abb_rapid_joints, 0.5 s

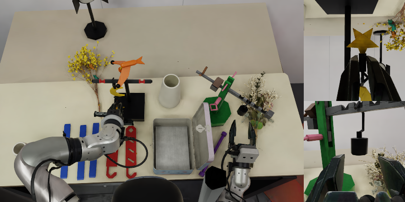R joints 1 -2 -29 -1 15 -24 21, 285 -292 109, 96 -16 25, -16 -99 -1, 42. L joints -101 62 -112 -26 67 19 -52, 365 92 121, 86 -7 -50, 8 100 0, 8. Camera -9 -3 864, 46 -2 -89, -5 -100 -1
T_ROB_R: MoveAbsJ [1.1,-1.9,-28.8,-1.0,14.6,-24.0,21.3], vmax, fine, tool0;
T_ROB_R: g_MoveTo 41.6;
T_ROB_L: MoveAbsJ [-100.9,62.1,-112.2,-25.6,66.6,18.8,-51.7], vmax, fine, tool0;
T_ROB_L: g_MoveTo 8.5;

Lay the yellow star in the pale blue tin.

T_ROB_R: g_MoveTo 41.5;
T_ROB_L: MoveAbsJ [-100.5,63.4,-112.9,-28.5,68.5,19.8,-52.9], vmax, fine, tool0;
T_ROB_L: g_MoveTo 0.0;
